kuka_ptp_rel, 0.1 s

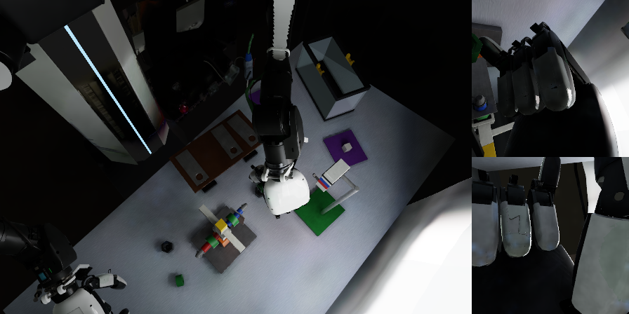R joints -68 -43 47 66 55 -61, 410 -292 74, 35 69 -63, -89 45 0, 43, tips 39 101 69, 40 34 75, 23 74 8, 39 72 -5, 53 72 -17. L joints 6 -70 67 -155 -46 -154, 433 127 143, -41 -44 -80, 91 -13 -40, 27, tips 31 -98 71, 31 -46 74, 19 -74 9, 32 -73 -5, 47 -73 -20. Camera 541 -50 857, -27 23 -93, 65 76 0

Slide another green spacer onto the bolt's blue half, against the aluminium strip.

R: GRIP(47.8)
L: PTP_REL {A1 -1.24, A2 -1.21, A3 1.01, A4 0.27, A5 -2.65, A6 -3.85}
L: GRIP(0.0)
